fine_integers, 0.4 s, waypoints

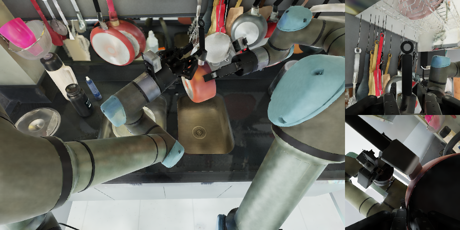R 515 -123 480, -36 93 -10, 61 15 -78, 5. L 542 -72 572, 65 -74 15, -75 -65 6, 36. Camera 73 3 922, 55 -1 -83, -2 -100 0
51538,-12327,48020,-14607,-8314,-2287,462,54206,-7200,57152,15695,-6553,17833,3633

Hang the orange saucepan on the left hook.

51541,-12341,48012,-14618,-8313,-2275,0,56688,-10105,57668,15699,-6567,17823,3591
